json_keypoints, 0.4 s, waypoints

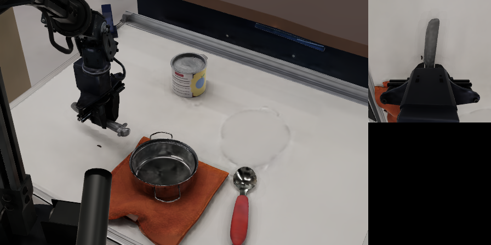R 244 95 52, -2 -1 -100, 100 -3 -2, 17. Camera -165 -297 547, 63 38 -67, 52 -85 0
{"arm": {"points": [246.2, 95.9, 172.1, 225.6, 95.8, 52.5, 262.4, 94.7, 51.8]}}

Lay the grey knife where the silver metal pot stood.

{"arm": {"points": [314.3, 30.9, 194.7, 301.9, 30.4, 74.9, 321.9, 29.7, 74.5]}}
